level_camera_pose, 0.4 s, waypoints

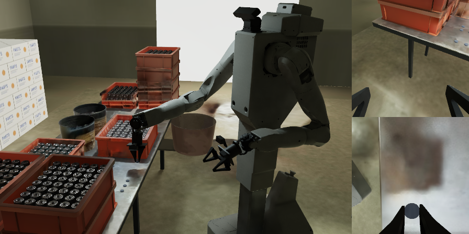R -213 862 1669, 0 98 -22, -99 2 11, 17. L 155 728 1362, -85 38 -36, -39 0 92, 89. Base. Camera 919, 0 34 94, 100 0 0
R447716667500598478401502511017 L539682591415538464461500592089 B500500500

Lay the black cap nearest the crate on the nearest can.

R445688696496597477401499512010
